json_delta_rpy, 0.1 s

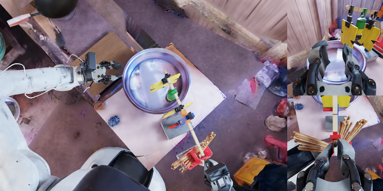R 315 -237 255, 47 67 -58, 82 -57 0, 9. L 459 247 262, 59 -80 9, -80 -59 0, 29. Camera 236 -1 1176, 19 12 -97, 51 -86 0

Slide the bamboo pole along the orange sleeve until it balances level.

{"right": {"grip": 0.00}, "left": {"grip": 0.25}}
